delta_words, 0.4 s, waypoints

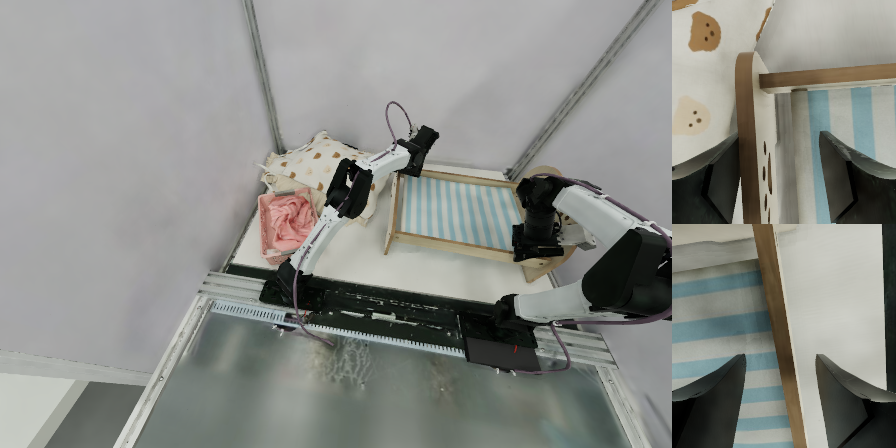R 561 602 365, 45 88 -13, -36 4 -93, 53. L 275 591 734, 19 63 75, 96 5 -29, 56. Camera 734, 0 79 62, 100 0 0

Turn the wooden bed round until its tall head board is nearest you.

R right 1 up 32 near 8 tipnear 2 ccw 4 tipright 3 open 3 L left 3 up 23 near 5 tipaway 4 ccw 4 tipright 3 close 1
